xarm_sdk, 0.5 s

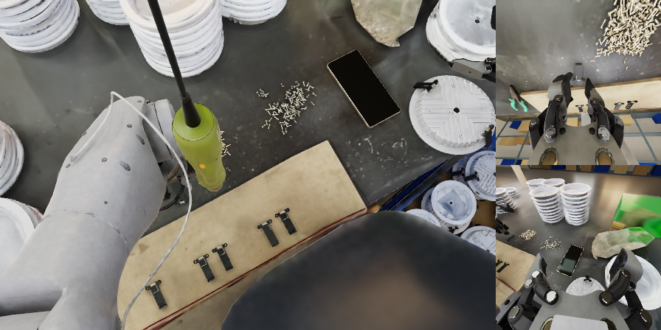R 354 -454 239, 90 36 -23, 37 -93 1, 121. L 418 64 51, 0 1 -100, -17 -99 -1, 21. Camera 193 31 791, 25 -14 -96, -48 -88 0
right.set_servo_cartesian([354.1, -454.3, 239.0, 178.7, -76.7, 23.1])
right.set_gripper_position(850)
left.set_servo_cartesian([418.3, 64.4, 51.5, -179.7, -0.1, -9.5])
left.set_gripper_position(150)

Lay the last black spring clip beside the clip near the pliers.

left.set_servo_cartesian([416.1, 64.8, 16.8, -179.6, 0.3, -9.5])
left.set_gripper_position(148)
